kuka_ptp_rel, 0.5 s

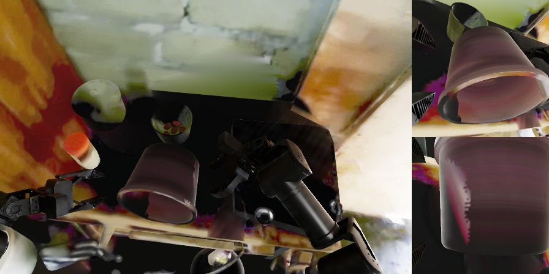R joints -52 -18 45 -85 -4 52 81, 481 30 108, -19 71 -68, 96 0 -26, 94. L joints 54 78 48 -110 22 -13 -48, 425 337 182, 45 -62 -64, -84 -6 -53, 58. Camera 155 21 995, 48 2 -88, 5 -100 0

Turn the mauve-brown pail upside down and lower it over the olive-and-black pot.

L: PTP_REL {A1 -0.79, A2 15.07, A3 0.01, A4 3.18, A5 0.86, A6 11.41, A7 -7.64}
L: GRIP(58.5)
